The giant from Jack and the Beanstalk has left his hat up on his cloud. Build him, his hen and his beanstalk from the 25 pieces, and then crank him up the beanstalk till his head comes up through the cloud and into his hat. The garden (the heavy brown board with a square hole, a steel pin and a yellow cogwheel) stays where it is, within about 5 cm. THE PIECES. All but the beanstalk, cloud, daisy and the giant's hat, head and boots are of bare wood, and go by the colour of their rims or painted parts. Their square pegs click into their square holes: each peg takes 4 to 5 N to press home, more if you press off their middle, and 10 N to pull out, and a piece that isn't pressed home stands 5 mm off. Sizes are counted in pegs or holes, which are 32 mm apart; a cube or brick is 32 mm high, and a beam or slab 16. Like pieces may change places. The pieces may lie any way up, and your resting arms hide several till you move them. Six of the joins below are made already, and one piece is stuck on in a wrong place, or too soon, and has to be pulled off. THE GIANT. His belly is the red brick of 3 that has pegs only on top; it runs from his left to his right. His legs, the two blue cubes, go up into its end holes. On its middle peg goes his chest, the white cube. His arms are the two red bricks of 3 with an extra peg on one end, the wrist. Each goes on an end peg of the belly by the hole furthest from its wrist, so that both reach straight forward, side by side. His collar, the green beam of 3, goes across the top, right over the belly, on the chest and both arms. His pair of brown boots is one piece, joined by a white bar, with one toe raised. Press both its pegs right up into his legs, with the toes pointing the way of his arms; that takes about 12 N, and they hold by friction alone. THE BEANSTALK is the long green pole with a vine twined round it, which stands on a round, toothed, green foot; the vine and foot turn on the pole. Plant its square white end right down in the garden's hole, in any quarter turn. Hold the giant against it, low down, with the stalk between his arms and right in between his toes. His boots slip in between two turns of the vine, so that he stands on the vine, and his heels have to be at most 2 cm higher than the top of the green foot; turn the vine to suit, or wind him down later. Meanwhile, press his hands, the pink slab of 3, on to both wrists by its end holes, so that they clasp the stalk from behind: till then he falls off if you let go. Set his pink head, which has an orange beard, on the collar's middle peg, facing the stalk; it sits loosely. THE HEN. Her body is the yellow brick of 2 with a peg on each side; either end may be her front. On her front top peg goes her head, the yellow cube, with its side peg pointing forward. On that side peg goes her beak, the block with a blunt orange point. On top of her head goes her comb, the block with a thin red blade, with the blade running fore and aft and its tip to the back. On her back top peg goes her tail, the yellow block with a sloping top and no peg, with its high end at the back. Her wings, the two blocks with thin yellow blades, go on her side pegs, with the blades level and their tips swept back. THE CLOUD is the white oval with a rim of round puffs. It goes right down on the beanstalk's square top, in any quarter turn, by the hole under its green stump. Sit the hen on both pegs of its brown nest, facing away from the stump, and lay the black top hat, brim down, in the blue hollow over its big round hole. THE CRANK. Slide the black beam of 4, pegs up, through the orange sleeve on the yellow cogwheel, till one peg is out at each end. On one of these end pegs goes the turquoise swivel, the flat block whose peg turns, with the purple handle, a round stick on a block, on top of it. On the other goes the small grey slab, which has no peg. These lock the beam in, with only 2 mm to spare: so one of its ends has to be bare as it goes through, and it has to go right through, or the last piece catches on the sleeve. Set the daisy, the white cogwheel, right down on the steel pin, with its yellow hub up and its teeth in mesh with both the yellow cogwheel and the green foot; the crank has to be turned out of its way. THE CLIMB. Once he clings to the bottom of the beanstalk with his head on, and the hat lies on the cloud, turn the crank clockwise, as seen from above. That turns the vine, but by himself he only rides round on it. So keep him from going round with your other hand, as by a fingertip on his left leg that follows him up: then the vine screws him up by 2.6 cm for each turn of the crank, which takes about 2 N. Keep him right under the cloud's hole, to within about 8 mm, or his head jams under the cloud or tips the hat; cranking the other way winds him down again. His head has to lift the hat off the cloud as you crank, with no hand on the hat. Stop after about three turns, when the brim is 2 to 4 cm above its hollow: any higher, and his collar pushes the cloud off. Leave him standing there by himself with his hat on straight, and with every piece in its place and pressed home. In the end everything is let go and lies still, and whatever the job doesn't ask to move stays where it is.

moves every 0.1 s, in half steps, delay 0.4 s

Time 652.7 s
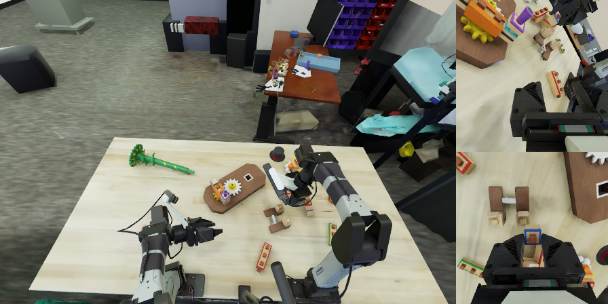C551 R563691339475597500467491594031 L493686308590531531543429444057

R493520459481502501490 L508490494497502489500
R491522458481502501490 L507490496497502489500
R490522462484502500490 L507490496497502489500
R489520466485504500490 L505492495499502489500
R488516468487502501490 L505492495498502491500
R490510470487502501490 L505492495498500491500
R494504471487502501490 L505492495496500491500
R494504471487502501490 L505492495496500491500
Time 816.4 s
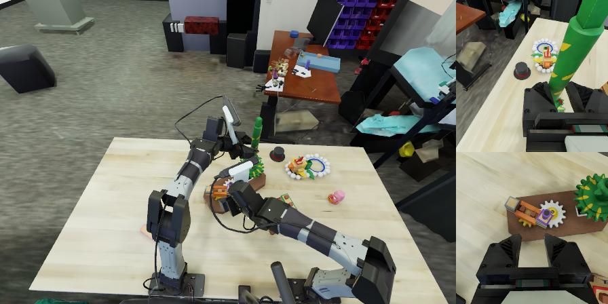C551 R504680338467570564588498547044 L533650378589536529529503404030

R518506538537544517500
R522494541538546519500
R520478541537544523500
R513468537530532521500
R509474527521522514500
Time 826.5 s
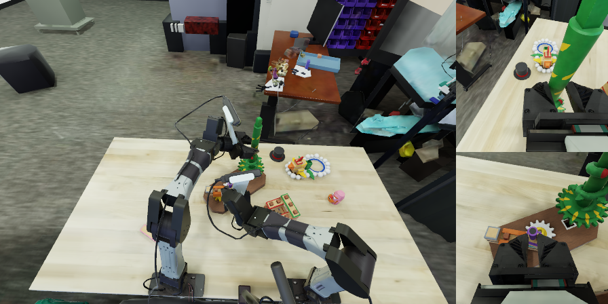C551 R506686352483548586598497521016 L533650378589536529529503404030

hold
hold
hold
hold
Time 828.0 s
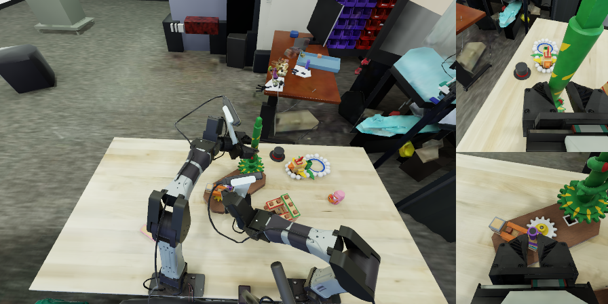C551 R505686349481548586598499522016 L533650378589536529529503404030

R497502495
R497502495
R497502495
R497502495
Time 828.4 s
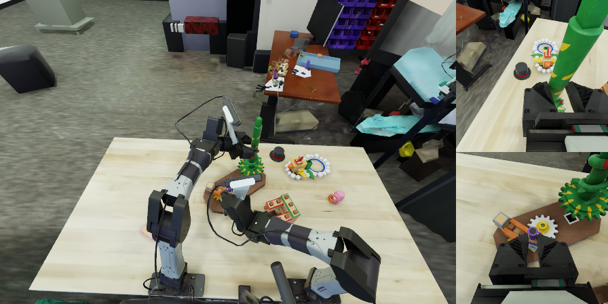C551 R505686348481548586598499522016 L533650378589536529529503404030

R497502495
R497502495
hold
hold
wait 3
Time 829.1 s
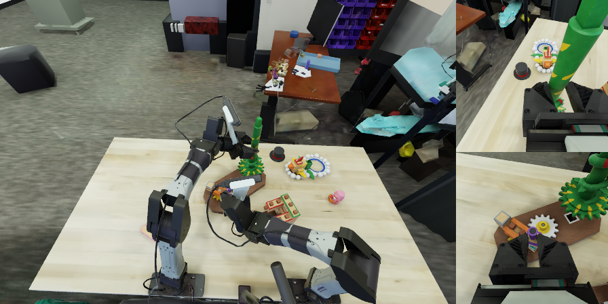C551 R505686347482548586598499522016 L533650378589536529529503404030

L499514498496498501490
L499526498493498504490
L499534496491496504490
L497530497491496504490
L496530501493496504490
L495524503495496503490
L496522505497496503490
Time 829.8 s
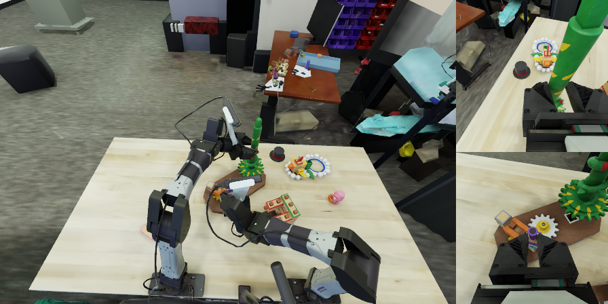C551 R504686347482548586598499522016 L533651378589537528529502404030

L496524505497494503490
L496522505499494504490
L496522507499494502490
L496514507
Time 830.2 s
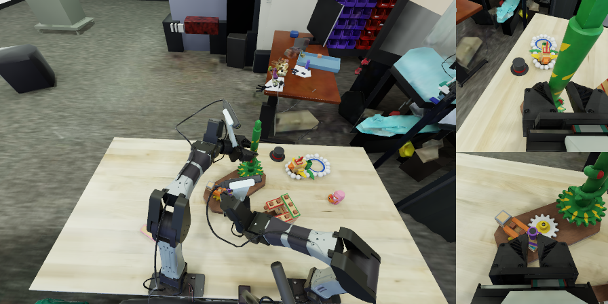C551 R504686347482548586598499522016 L532655377588538527530500405030

L496506507
L495500509503496503490
L496498507503496503490
L496500507
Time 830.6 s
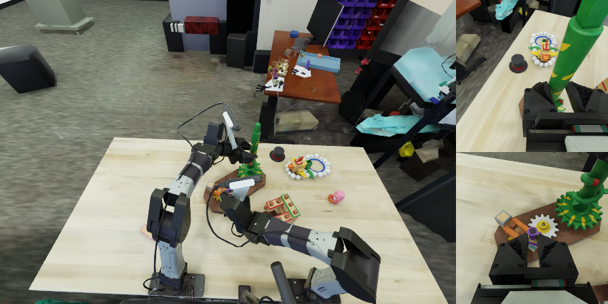C551 R504686347482548586598499522016 L532658377588539527530498405030

L496500507
L496500507
L496500507
L496500507
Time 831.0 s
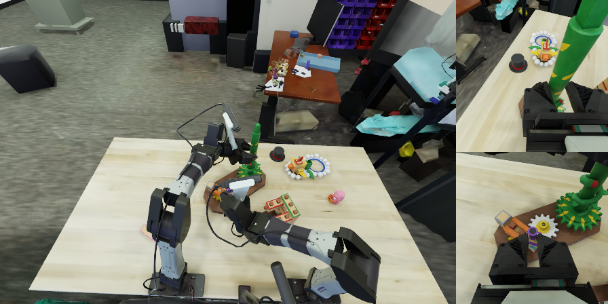C551 R504686347482548586598499522016 L532659377588539527530498405030

L496500507
L498498506
L499498504
hold
L500496500
L500496500
L500496500
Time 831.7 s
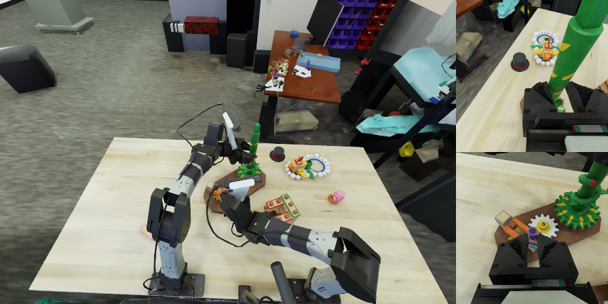C551 R504686347482548586598499522016 L532659378587540529532498405030

L500496500
L500496500
L500496500
L500496500
L500496500
L500496500
L500496500
L502496499
L502496499
L502498501
L502500501
L504500499
L504502499
L504502499
L504502499
L504502499
L504502499
L504502499
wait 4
L500504500
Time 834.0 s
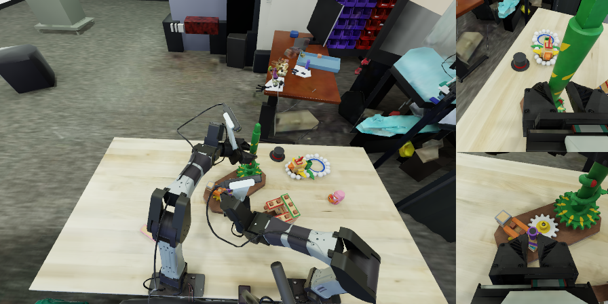C551 R504686347482548586598499522016 L532659378587540529532499405030

L498506499
L498506499
L498506499
L498506499
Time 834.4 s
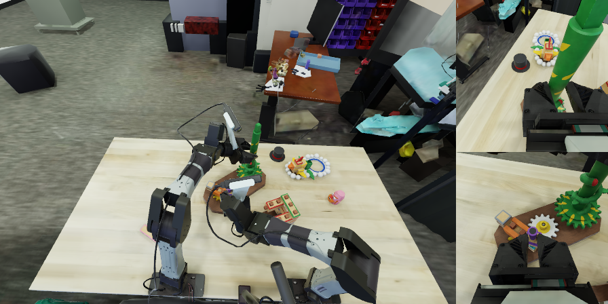C551 R504686347482548586598499522016 L532659378587540529532500405030

L498506499
L498506499
L498506499
L498506499
L500504500
L500504500
L498504499
L498504499
L500504500
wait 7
L501504498
hold
L500504500498502499490
hold
hold
hold
L502496499
L502494499
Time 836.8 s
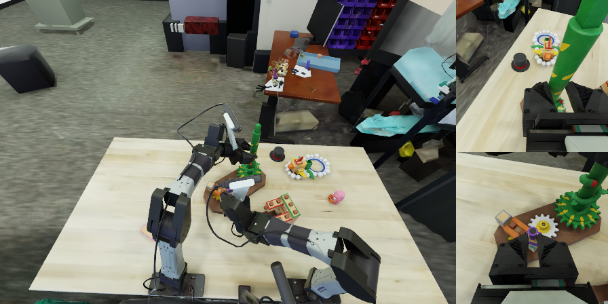C551 R504686347482548586598499522016 L532659378587540529532499405030

L503494497
L501492496
L501492498
L501492498
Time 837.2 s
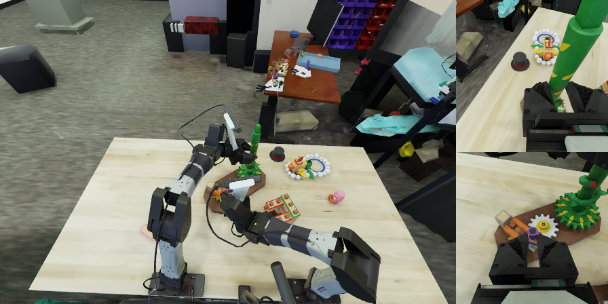C551 R504686347482548586598499522016 L532660378587540529532499405030

L503492497
L503492497
L503492497
L501492498
L501492498
L501492498
L503492497
L503492497
L501492496
L501492498
L501492498
L503492497
L503492497
L503492497
L501492496
L501492496
L501488496
L501484496
L501480496502500499490
L501476496
L501476496
L499478498
L499480498
L499482498
L499482496
L499482496
L499482498
L499482498
L499482496
L499484496
L499482496
L499482498
L499482498
L499482498
L499482496
L499482496
L499484496
L499484498
L499484498
L499484498
L499484496
L499482496
L499484496
L499484496
L499484498
L499484498
L499484498
L499484496
L499484498
L499486498
L501488498502500501490
L501490498
L500494500500500500490
L500498500
L501502502498500499490
L501506502
L503510505496500501490
L503514505
L502516507
L502518507
L502518507
L503516505
L503514505
L503512505
L503512505
L503512505
L503512505
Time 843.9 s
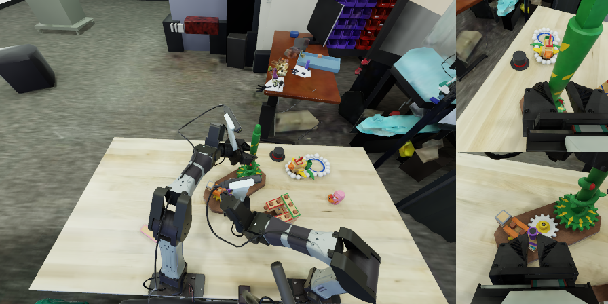C551 R504686347482548586598498522016 L532662378587541528532498405030

L503512505
L503510505
L501508504
L501508502
L501508502
L501508502
L501508502
L501508502
L501508502
L502508501
L502508501
L502508499
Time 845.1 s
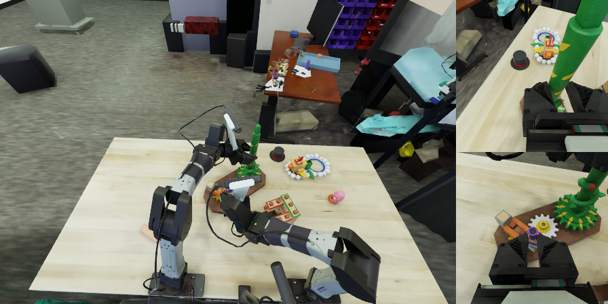C551 R504686347482548586598498522016 L532662379587541528532497405030

L502506499
L502508499
L502508499
L502506499
L502506499
L502506499
L502508499
L502508499
L501506498
L501512498
L501516496
L501522498506500500490
L501526498511500497490
L499532496509500498490
L495536495505498504490
L491542493502496507490
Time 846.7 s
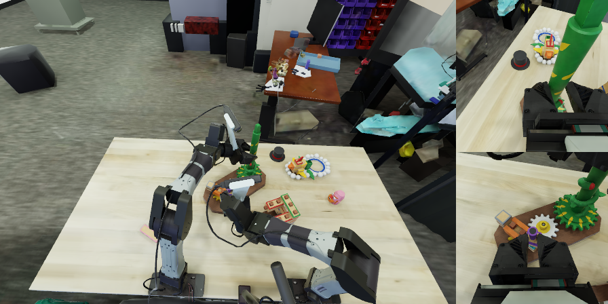C551 R504686347482548586598498522016 L533662379587541528532497405030

L488546492499496510490
L488546492499494510490
L487546494497494512490
L487546494497494512490
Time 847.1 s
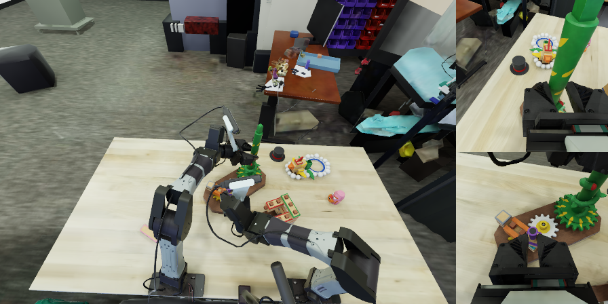C551 R504686347482548586598498522016 L534662379589535528530498405030

L487546496496494513490
L487546496496494513490
L487546494496494513490
L487546496496494513490
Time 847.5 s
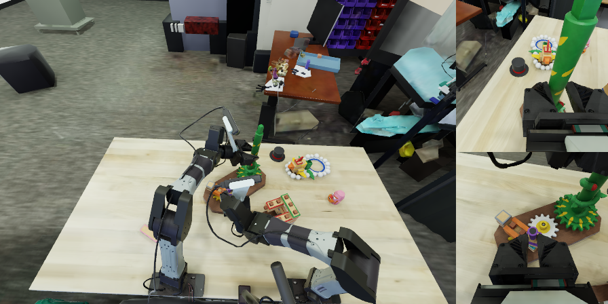C551 R504686347482548586598498522016 L534662378590534527529499404030

L487546496496494513490
L487546496496494513490
L487546496496494513490
L487546496496494513490
L487546496497494512490
L487544496495494511490
L487544496495494511490
L488546499492494512490
L488544499492492512490
L487540501492492512490
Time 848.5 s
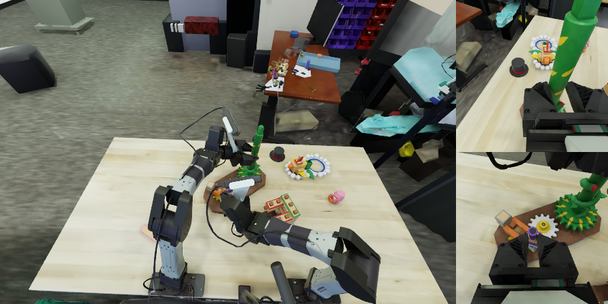C551 R504686347482548586598498522016 L534662378590533527529500404030

L487536501492490512490
L487530496490488512490
L485524494488486513490
L488520484487492511490
L489514474485500508490
L485512486487502509490
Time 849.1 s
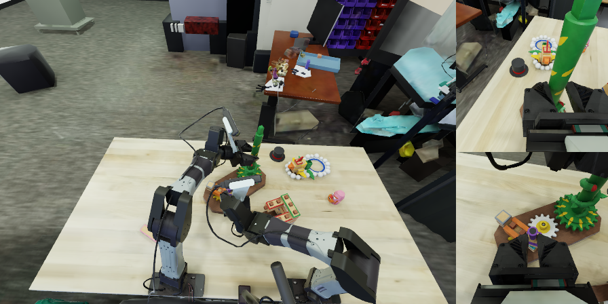C551 R504686347482548586598498522016 L534662378590533527529501404030

L483508495492502508490
L483508508494498507490
L480510521496494505490
L479510523496492505490
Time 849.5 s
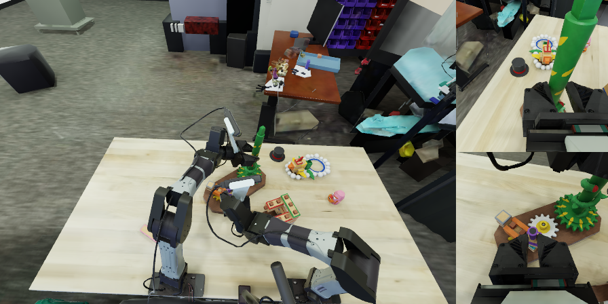C551 R504686347482548586598498522016 L535662377590534528529502404030

L478516519495490505490
L479524517495490505490
L477528514493488504490
L478534512493488504490
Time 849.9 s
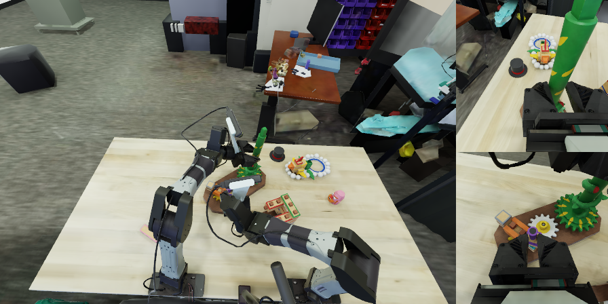C551 R504686347482548586598498522016 L536662376590536526526504404030

L478538511490488506490
L479544507490488507490
L482548505488488507490
L482546505488488507490
L482546505488490507490
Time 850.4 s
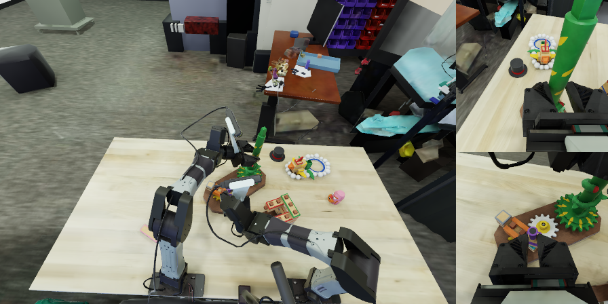C551 R504686347482548586598498522016 L535662377590535526526504404030

L484546506485490508490
L484546506485490508490
L483546508485490508490
L483546508487490509490
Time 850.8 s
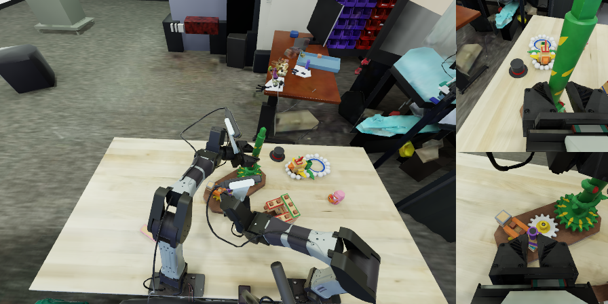C551 R504686347482548586598498522016 L535662376590534527527504404030

L483546508487490509490
L483546508485490508490
L483546508485490508490
L483546508487490509490
L483546508487490509490
L483546508485490508490
L483546508485490508490
L483546508487490509490
L483546508487490509490
L483546508487490509490
L481546507485490508490
L483546508485490508490
L484546506485490508490
L484540506488488507490
L484536506488486505490
L486522504492484500490
L489508503495484495490
L492510492491492493490
L495514482487502494490
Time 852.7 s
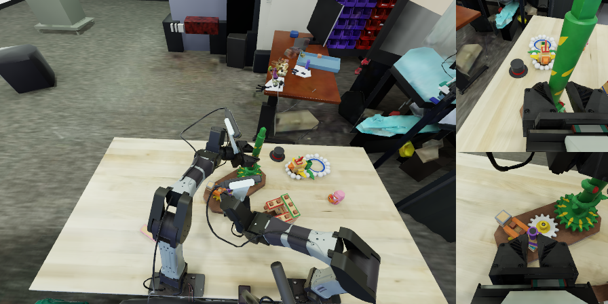C551 R504686347482548586598498522016 L535662376590534527527504404030

L494514490488508497490
L495512495490512499490
L495508511496508499490
L494504523502504501490
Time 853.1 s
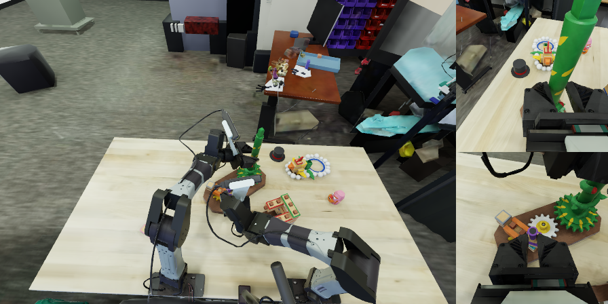C551 R504686347482548586598498522016 L534662376590531531531504405030

L492502527506502502490
L496512522506498502490
L495520517506496502490
L496526513505494504490
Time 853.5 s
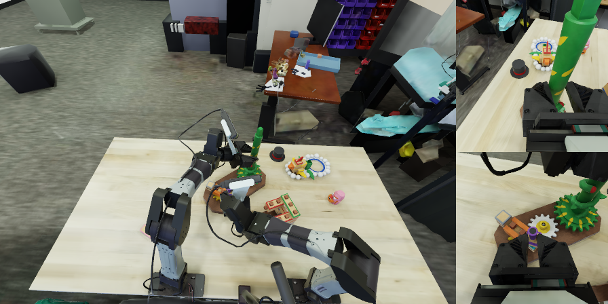C551 R504686347482548586598498522016 L534662377591531529529502404030

L496528513505494504490
L495532509501494504490
L493538509498492506490
L492542506496492507490
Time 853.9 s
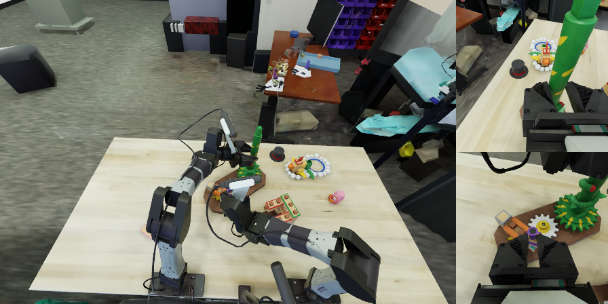C551 R504686347482548586598498522016 L534662377591530527528501404030

L492544506496490507490
L490544506495490509490
L490544507493490509490
L489544509493490510490
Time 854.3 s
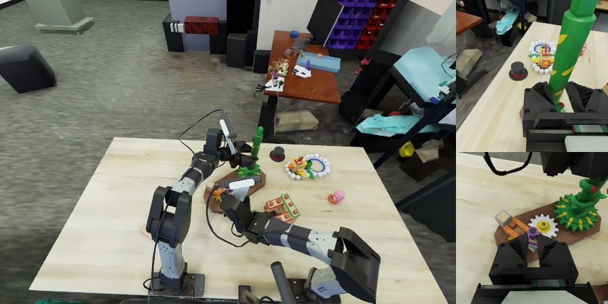C551 R504686347482548586598498522016 L534662377592528527527502404030

L491544510493490510490
L489544509493490510490
L489544509493490510490
L491544510493490510490
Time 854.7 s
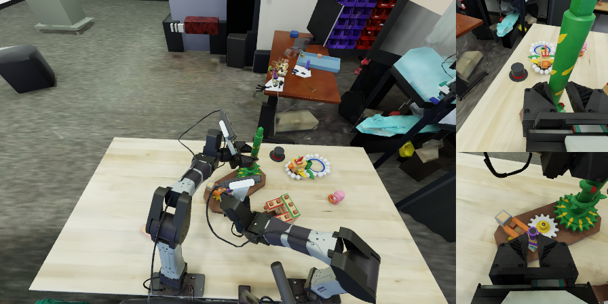C551 R504686347482548586598498522016 L534662377593527527527503404030

L489544509493490510490
L489546509493490510490
L491544510493490510490
L491540510493488509490
L491536510494486507490
L491522510495482503490
L493510510496480499490
L496512499492488498490
L500512485490498499490
L500514484487508501490
L500518484487514501490
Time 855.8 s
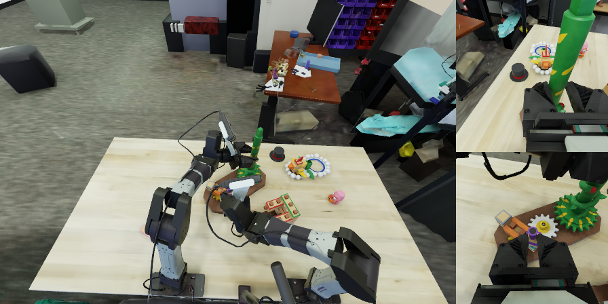C551 R504686347482548586598498522016 L534662376592525529529503404030

L498514491491514502490
L501510498493516502490
L498508514499510502490
L495506526506502502490
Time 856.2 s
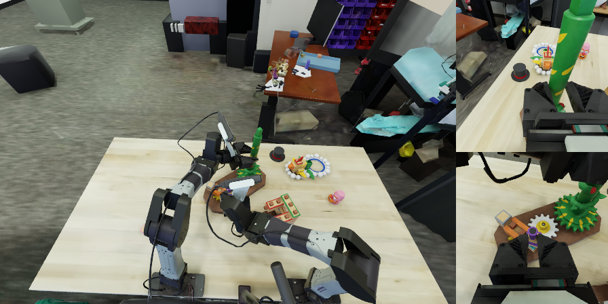C551 R504686347482548586598498522016 L533662376592525531531503405030

L495504526508498502490
L497514520508496502490
L497520518506494502490
L498526516506492502490
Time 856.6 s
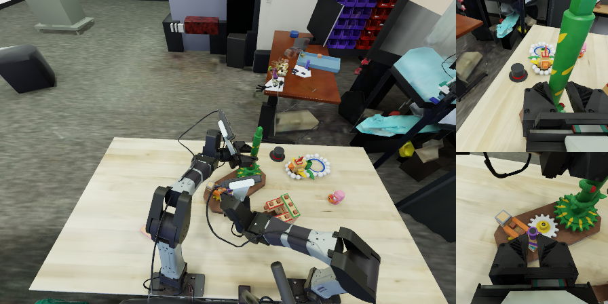C551 R504686347482548586598498522016 L534662377593525527527502404030

L496530513504492501490
L495534511501492502490
L493538509498490506490
L494542507496490507490
